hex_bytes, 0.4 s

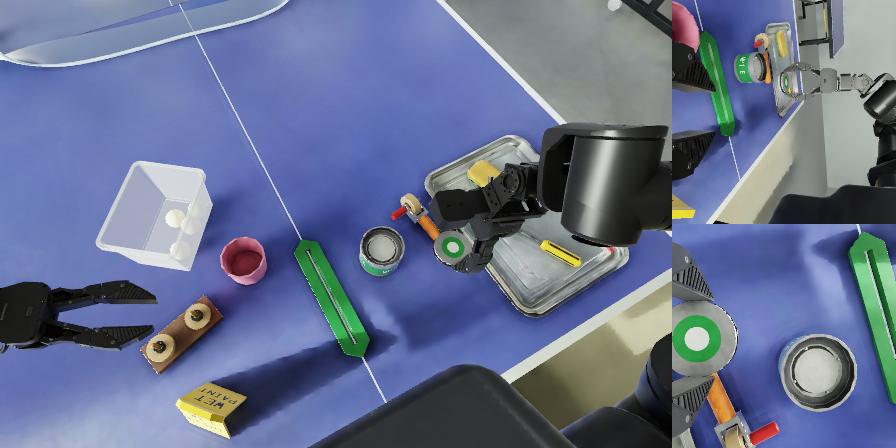R 224 663 268, -15 99 -2, -19 -1 98, 72. L -280 553 118, 95 31 8, 9 -1 -100, 37. Camera 756, 0 90 43, 100 0 0

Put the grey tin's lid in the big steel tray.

2DC6BF80A7317FCD5A77F800800800800800800AB3
